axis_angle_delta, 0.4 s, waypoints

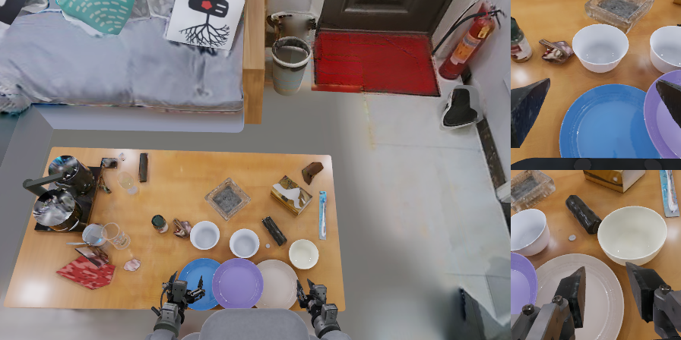R 287 -191 170, 74 19 -64, 13 -98 -14, 38. L 304 218 196, 81 -11 -57, -15 -99 -2, 88. Camera 52 11 1510, 46 -2 -89, 1 -100 2

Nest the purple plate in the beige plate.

right position: -1.1 6.6 -5.1; rotation: 0.86 0.51 -0.01 25.3; gripper: 2.6
